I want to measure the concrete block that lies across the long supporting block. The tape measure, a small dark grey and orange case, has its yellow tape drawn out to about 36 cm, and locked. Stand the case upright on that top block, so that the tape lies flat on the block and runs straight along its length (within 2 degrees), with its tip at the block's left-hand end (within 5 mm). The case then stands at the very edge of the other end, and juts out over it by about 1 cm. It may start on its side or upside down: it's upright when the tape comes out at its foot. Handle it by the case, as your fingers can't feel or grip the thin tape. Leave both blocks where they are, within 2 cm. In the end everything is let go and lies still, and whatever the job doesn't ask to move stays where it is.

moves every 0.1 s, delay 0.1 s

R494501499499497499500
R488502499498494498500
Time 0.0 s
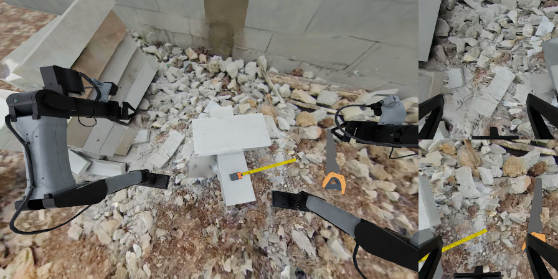C570 R620608294507588547599500485098 L401607325508587549599498487098

R479505497496489497500
R471507495494485496500
R464510491492481495500
R460511487491479494500
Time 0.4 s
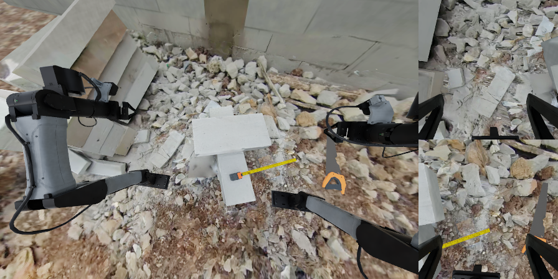C570 R615609295504588546600499494098 L401607325508587549599498487098

R459512484491478493500
R460512482491478492500
R461512481491478492500
R462513481491478492500
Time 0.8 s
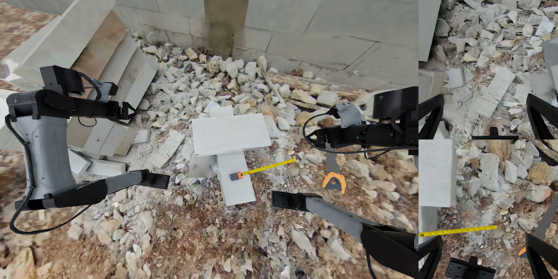C570 R598612293497592539597493522098 L401607325508587549599498487098

R463514481491478492500
R464515481491478491500
R478512486493485493500
R479514486492485492500
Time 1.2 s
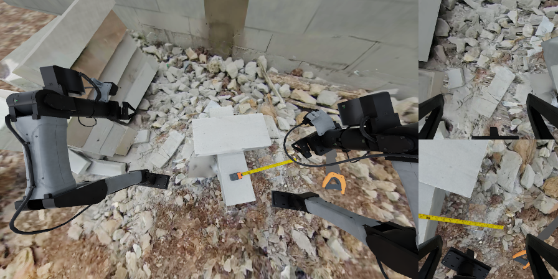C570 R585615289494594534589490544098 L401607325508587549599498487098

R475515485492484492500
R480513486493486493500
R476514485493484493500
R475514484493483492500
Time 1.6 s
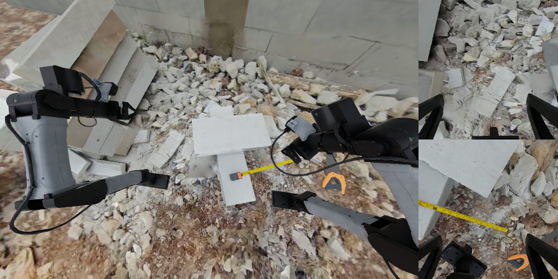C570 R575619286494596527578488561098 L401607325508587549599498487098

R480513485494486492500
R477515483493484492500
R476515483493484491500
R481513485494486492500
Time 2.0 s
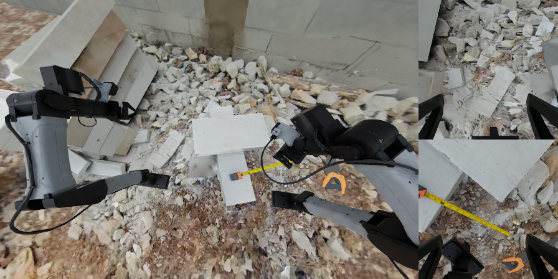C570 R566622282494597522566487574098 L401607325508587549599498487098

R477515483494484492500
R476514482495484492500
R480512484496486492500
R476515482496484492500
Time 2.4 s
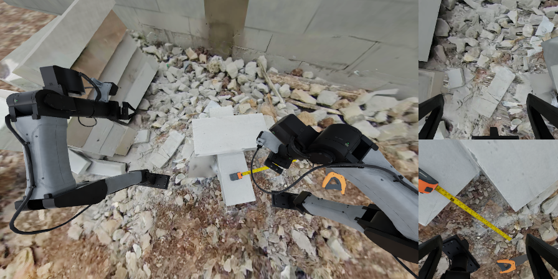C570 R556626277496598517552487585098 L401607325508587549599498487098

R476515483496483491500
R479513485497485492500
R476514483497484492500
R474513484498483493500
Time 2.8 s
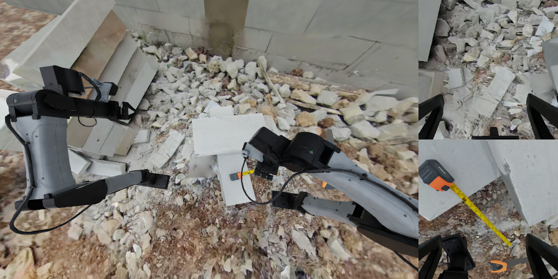C570 R547632272500599512536488593098 L401607325508587549599498487098

R477510485498484494500
R475512484498483494500
R474513483498482494500
R477511484499484494500
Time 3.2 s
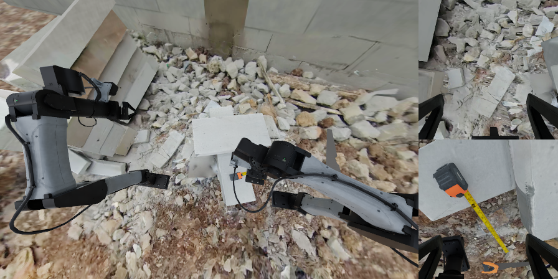C570 R538636267504599510519489598098 L401607325508587549599498487098

R476514483499482493500
R477514484499482493500
R481512486499484494500
R483513487499484494500
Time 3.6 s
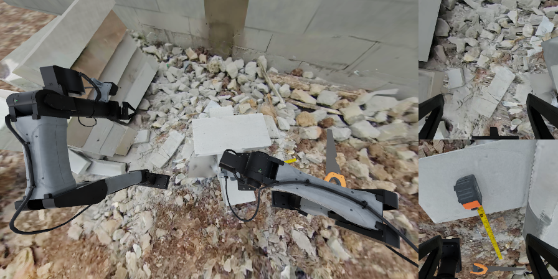C570 R529642261507599509501491600098 L401607325508587549599498487098

R488511489499485494500
R488510490499486493500
R490509490499487494500
R496505494500491495500
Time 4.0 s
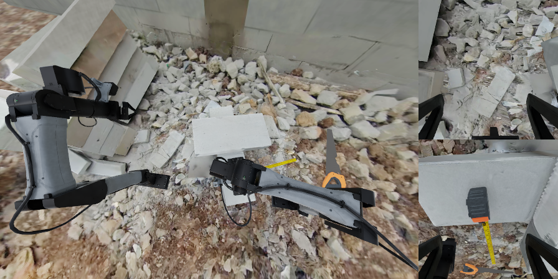C570 R523646257510599509487492599098 L401607325508587549599498487098

R501505496500494496500
R502506499500495496500
R503509499500495496500
R504511498500495495500
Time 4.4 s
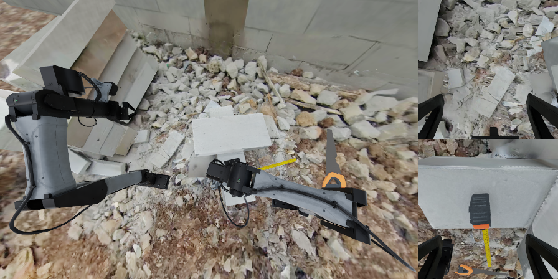C570 R521648257509599510482492598098 L401607325508587549599498487098

R505513497499496494500
R505513496499496494500
R506511496499496494500
R507508496499497495500
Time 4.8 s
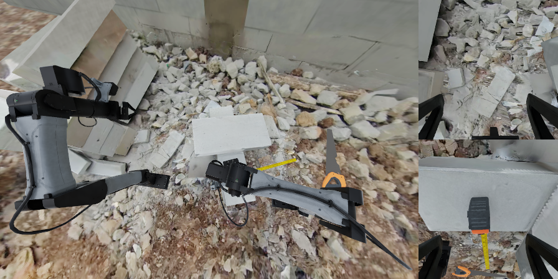C570 R521650257509599510479492598098 L401607325508587549599498487098

R507506497500497495500
R507505497500498495500
R507503497500498495500
R508503497499498495500
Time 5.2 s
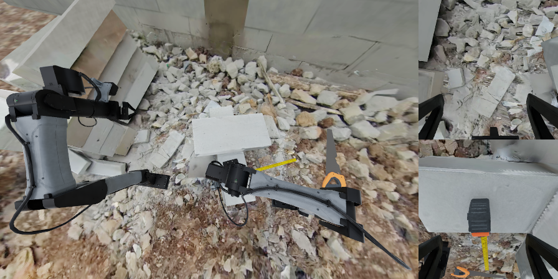C570 R520651256509599510479492597098 L401607325508587549599498487098

R508503497499498495500
R508503498499499495500
R506502498499499496500
R504501499
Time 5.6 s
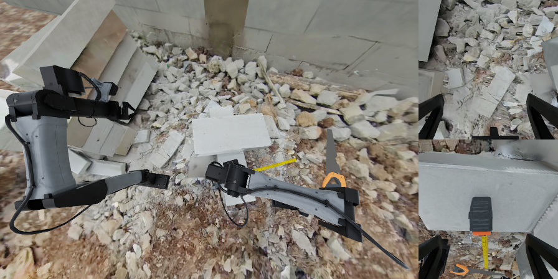C570 R522652256512599510477493597098 L401607325508587549599498487098

R502499499
hold
hold
hold
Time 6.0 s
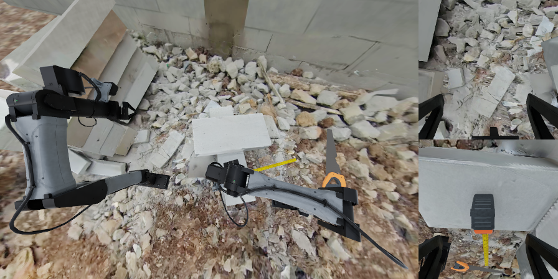C570 R523652256514599509476494597098 L401607325508587549599498487098

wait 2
R501507501
R503516501
R504525502
R502525504501500503500
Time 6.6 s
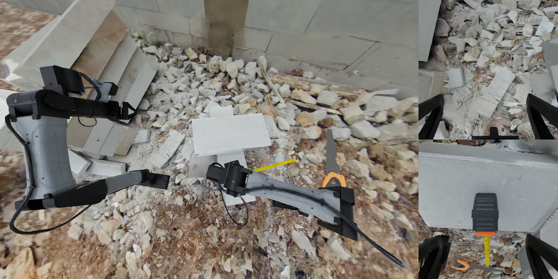C570 R524654255516598509476495597098 L401607325508587549599498487098

R497521506502500505500
R495516507502500506500
R493511507502500507500
R494509506502501506500
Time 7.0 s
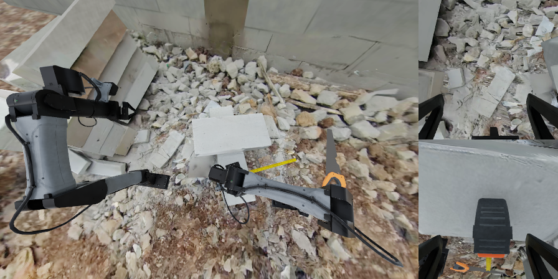C570 R527664254519598508474497597098 L401607325508587549599498487098

R495507507502501506500
R495506507502501505500
R496504507502501505500
R496504507502501505500
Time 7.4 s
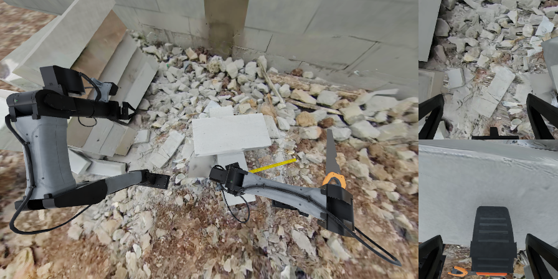C570 R526667255517598509474496596098 L401607325508587549599498487098

R497505507501502504500
R497502506501502504500
R497500506501502504500
R498501505501501503500
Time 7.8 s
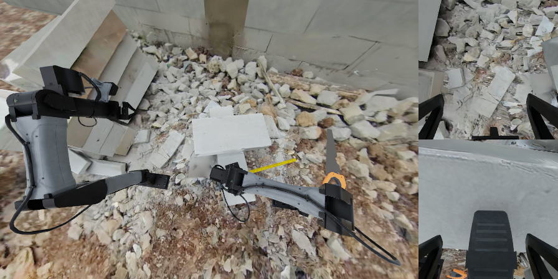C570 R526669255516598509474495596098 L401607325508587549599498487098

R498500505501501503460
R498499505501501503460
R498499505501501503460
R499499505501502503460
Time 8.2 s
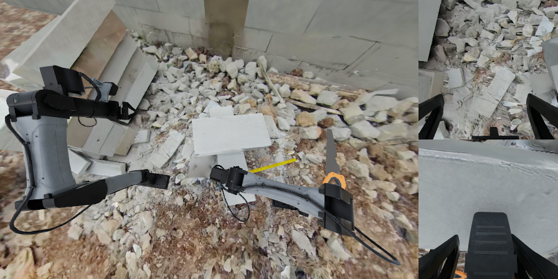C570 R526669255516598509474495596054 L401607325508587549599498487098

R499498504501501503460
R500497501500501502469
R499498500500501501469
R499498500499501501469
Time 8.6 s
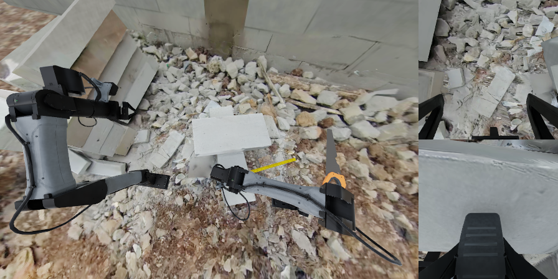C570 R526670256514598511475493597032 L401607325508587549599498487098

R499498500
R499498500
R500498500
R500498500
R500498500
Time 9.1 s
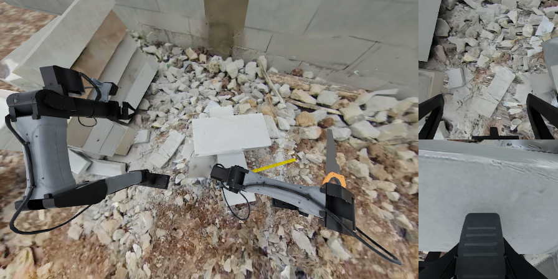C570 R526669257514599510475494597032 L401607325508587549599498487098

R500498500
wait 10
R500490500
R499481500
R500470507501505503490
R501462515502510506490
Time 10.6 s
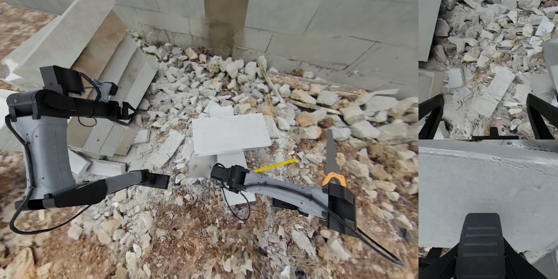C570 R526668256514598510475494597032 L401607325508587549599498487098

R507459523502517508490
R511458529502521508490
R512458531502523509490
R512457532502524510490
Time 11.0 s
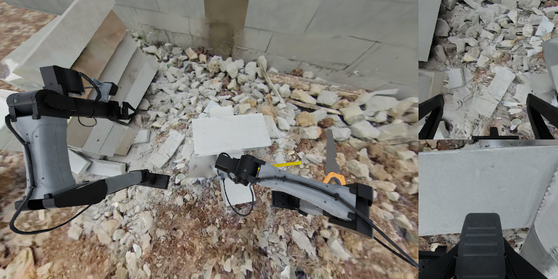C570 R527655263507599510489490599032 L401607325508587549599498487098

R512457533503524510490
R512457535503524511490
R513459536503523511490
R513461537503523512490
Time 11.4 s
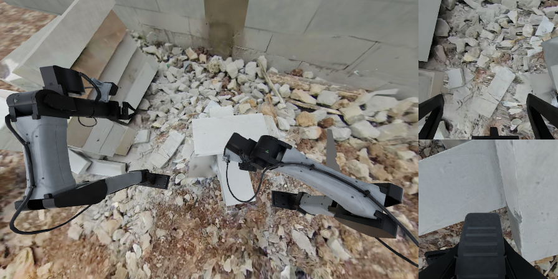C570 R532641275500599513516487598032 L401607325508587549599498487098

R513463538503523512490
R513465539503523513490
R512467540503523513490
R512472542503523513490
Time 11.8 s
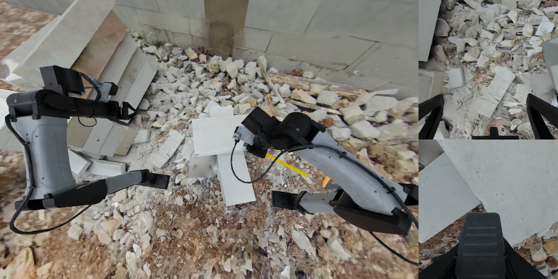C570 R540627289492598519545487589032 L401607325508587549599498487098

R510477541502522512490
R507484541501522511490
R501493531500516508490
R501494531500516509490
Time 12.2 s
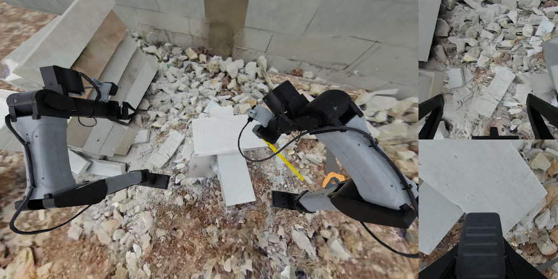C570 R547617300486596525566490575032 L401607325508587549599498487098

R504492533500518511490
R507490538501522513490
R510490541501525513490
R508495535499525512490
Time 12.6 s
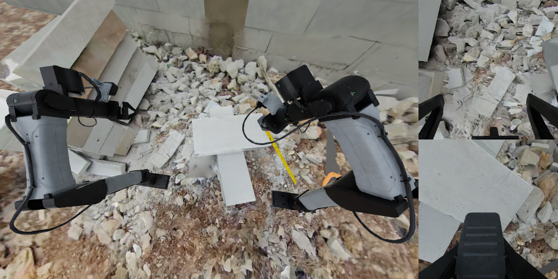C570 R552613308484595528580496560032 L401607325508587549599498487098

R505498532497524512490
R504503526496524512490
R505505524495525512490
R504508521494525512490
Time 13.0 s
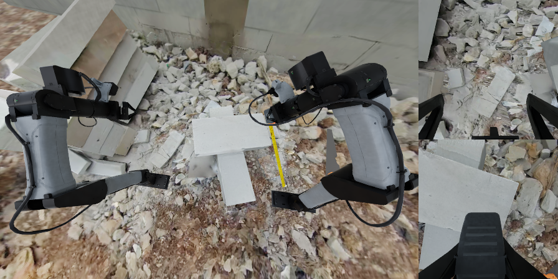C570 R557611314482594529591504541032 L401607325508587549599498487098

R503509521494525512490
R501511519494525512490
R501513518493525511490
R500515516492525511490
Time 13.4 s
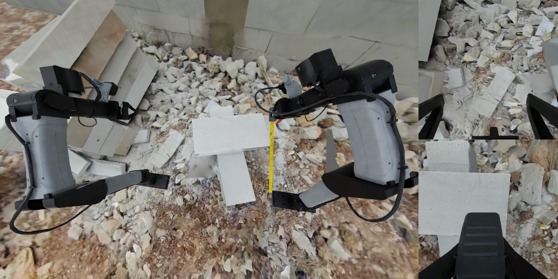C570 R562612316482595527598515513032 L401607325508587549599498487098

R500517515491525511490
R500520513490525510490
R500520513490525510490
R499519512490525510490
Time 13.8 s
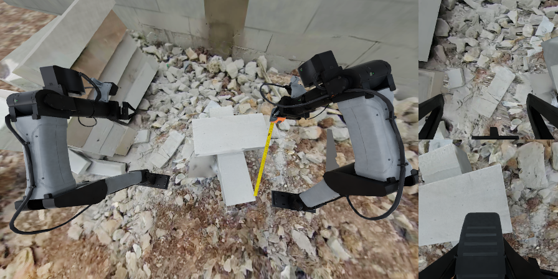C570 R565615316481596522597522487032 L401607325508587549599498487098

R498518511490525510490
R498518511490525510490
R498519510490525510490
R498518509490525510490
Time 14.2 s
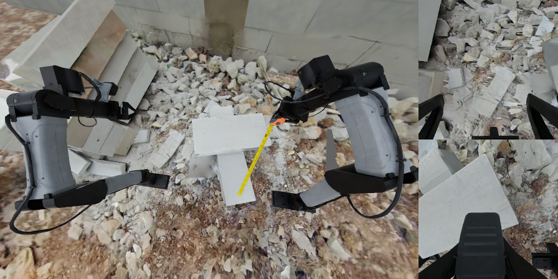C570 R567619315479597514589525461032 L401607325508587549599498487098

R498517509490525509490
R497514509491525509490
R496514508491525510490
R497515507490525510490
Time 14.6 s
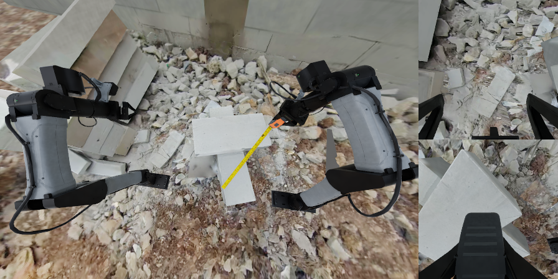C570 R568624314476597507575523437032 L401607325508587549599498487098

R497514506490525510490
R496511506491525509490
R496511505491525509490
R495509505491525509490
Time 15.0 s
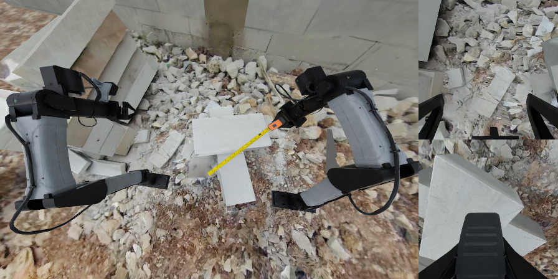C570 R569629314472596501555517419032 L401607325508587549599498487098

R496508504490525510490
R496505505491525510490
R496504505491525510490
R494512504492522508490
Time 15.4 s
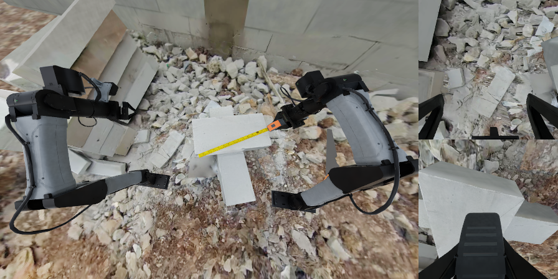C570 R570632313466594497533509406032 L401607325508587549599498487098

R493517504493518507490
R492518504495514505490
R492517508499509504490
R493514510502506502490
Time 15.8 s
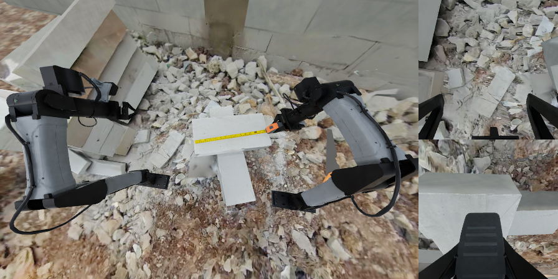C570 R570638311463593493516499401032 L401607325508587549599498487098

R493511509503503502490
R493509509504502501490
R494509508504501501490
R495509508503501501490
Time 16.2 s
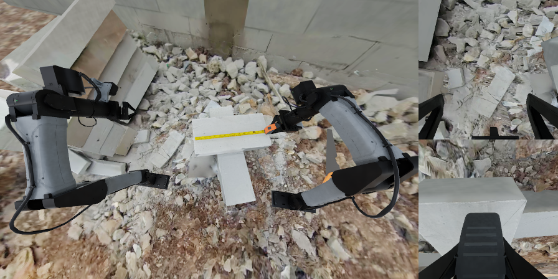C570 R570641312463593495512499401032 L401607325508587549599498487098

R494509507503500500490
R494509507503500500490
R495508506
R495505505
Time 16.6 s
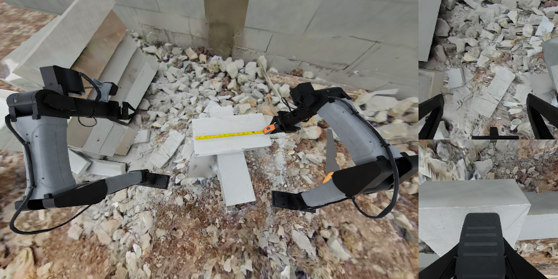C570 R570644313463593495511500401032 L401607325508587549599498487098

R495502505
R495502505
R495502504
R495502504
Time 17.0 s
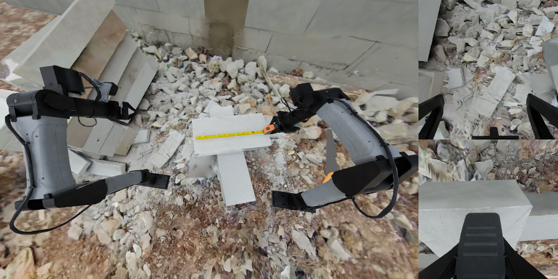C570 R570644313463593496511500401032 L401607325508587549599498487098

R496502504
R497501503
R499500502
hold
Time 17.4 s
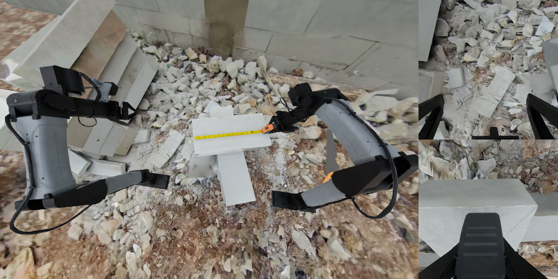C570 R568645314463593497512502401032 L401607325508587549599498487098

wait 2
R498502500
R495504500
R494506500500500501490
R495507500
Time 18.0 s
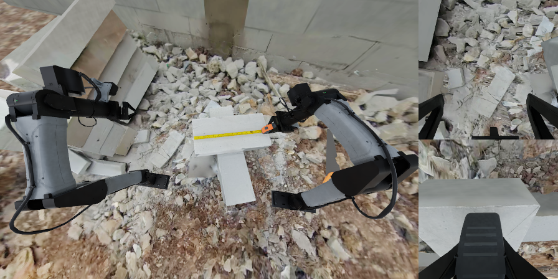C570 R568645314463593497512502401032 L401607325508587549599498487098

R497508501
R498506502
R498504502
R498503502
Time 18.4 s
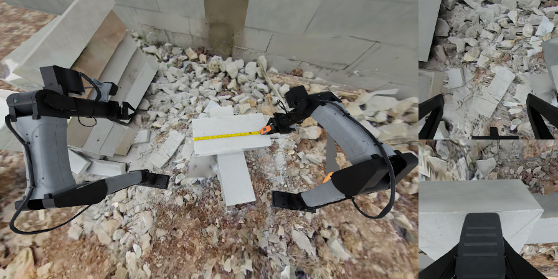C570 R567648314463593497512501401032 L401607325508587549599498487098

R498502501
R498501501
R498500501
R498499501
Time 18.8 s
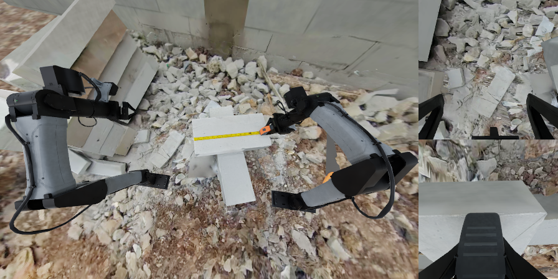C570 R567649314463593497511502401032 L401607325508587549599498487098

hold
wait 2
R499500500500500501540
R499499500500500501540
R499500500500500501540
